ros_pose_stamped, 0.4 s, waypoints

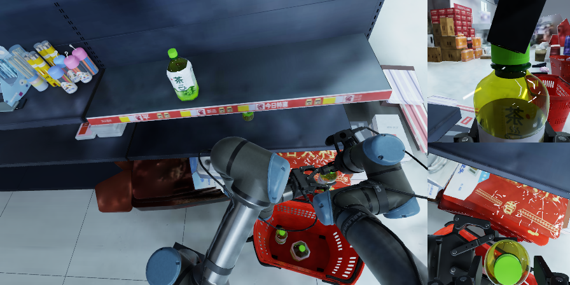R 515 -106 -155, 26 22 -94, 64 -76 0, 57. L 519 -116 -247, 63 -77 -12, -77 -63 0, 58. Camera 71 0 674, 42 35 -83, 38 -91 -19
right_pose: {position: {x: 0.5149, y: -0.1061, z: -0.1554}, orientation: {x: -0.925, y: -0.338, z: -0.163, w: 0.059}}
right_gripper: {position: 0.0567}
left_pose: {position: {x: 0.5191, y: -0.1163, z: -0.2465}, orientation: {x: 0.676, y: -0.320, z: 0.600, w: 0.285}}
left_gripper: {position: 0.0578}

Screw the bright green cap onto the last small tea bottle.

right_pose: {position: {x: 0.5151, y: -0.1064, z: -0.1597}, orientation: {x: -0.938, y: -0.341, z: -0.066, w: 0.025}}
right_gripper: {position: 0.0572}
left_pose: {position: {x: 0.5192, y: -0.1162, z: -0.2481}, orientation: {x: 0.657, y: -0.357, z: 0.583, w: 0.316}}
left_gripper: {position: 0.0183}
